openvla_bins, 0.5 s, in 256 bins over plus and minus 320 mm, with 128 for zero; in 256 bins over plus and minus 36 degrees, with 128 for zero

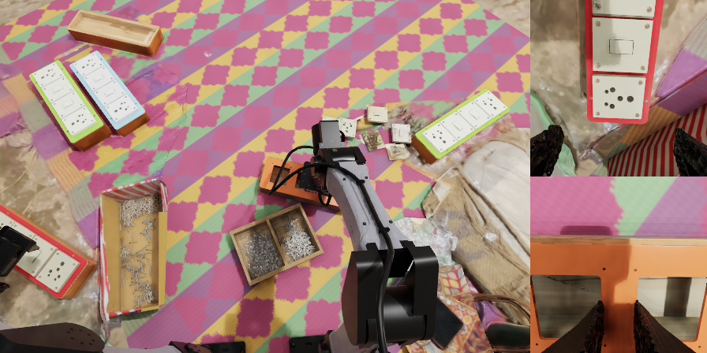R 139 22 757, 4 19 98, 97 23 -9, 23. L -497 178 576, -12 29 95, 46 -83 31, 84. Camera 764, 0 -36 -93

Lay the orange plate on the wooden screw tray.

110 143 111 129 113 93 33 128 128 128 128 128 128 228
